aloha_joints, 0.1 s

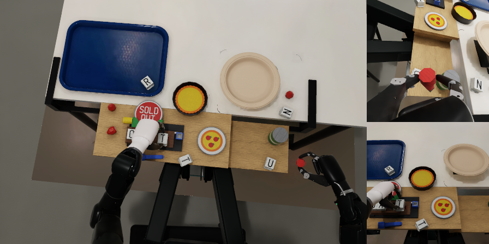R joints 1 -51 -8 -12 -1 0 29, 371 -328 119, 18 71 -68, 96 2 27, 24, tips 0 100 182, 1 140 180, -8 100 123, -30 101 120, -51 110 120. L joints -24 18 -7 -26 62 12 -68, 416 151 78, -1 -51 -86, 100 -2 0, 35, tips 12 103 185, 12 154 185, 14 106 127, 37 110 123, 59 116 121. Camera 226 54 1233, 22 2 -98, 9 -100 0
[-0.413, 0.315, -0.123, -0.445, 1.085, 0.203, -1.194, 0.48, 0.012, 0.103, 0.185, 0.012, 0.154, 0.185, 0.014, 0.106, 0.127, 0.037, 0.110, 0.123, 0.059, 0.116, 0.121, 0.018, -0.885, -0.141, -0.202, -0.024, -0.001, 0.511, 0.34, 0.000, 0.100, 0.182, 0.001, 0.140, 0.180, -0.008, 0.100, 0.123, -0.030, 0.101, 0.120, -0.051, 0.110, 0.120]

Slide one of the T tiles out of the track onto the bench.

[-0.376, 0.409, -0.044, -0.477, 0.981, 0.164, -1.194, 0.27, 0.012, 0.103, 0.186, 0.012, 0.154, 0.185, 0.014, 0.106, 0.127, 0.037, 0.110, 0.123, 0.059, 0.116, 0.121, 0.018, -0.885, -0.141, -0.202, -0.024, -0.001, 0.511, 0.13, 0.000, 0.099, 0.182, 0.001, 0.141, 0.180, -0.008, 0.100, 0.123, -0.030, 0.101, 0.120, -0.051, 0.110, 0.120]
